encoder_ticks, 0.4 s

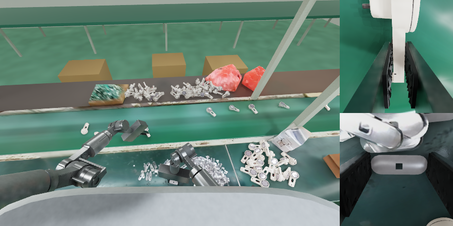R joints 122 -109 -119 -49 1 85 47, 337 -22 12, 0 0 -100, -22 -97 0, 52. L joints -119 -100 107 -39 -27 39 -33, 672 172 30, 41 -45 -79, 36 -72 59, 10. Torso joints 300. Base. Camera 60 1 942, 66 0 -75, -1 -100 0
3432,813,698,1490,2060,3018,2578,52,691,905,3268,1609,1744,2487,1672,10,300,0,0,2048

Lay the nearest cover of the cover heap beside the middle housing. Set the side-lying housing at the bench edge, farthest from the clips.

3438,820,675,1429,2084,3081,2595,47,714,908,3269,1509,1780,2557,1625,4,300,0,0,2048
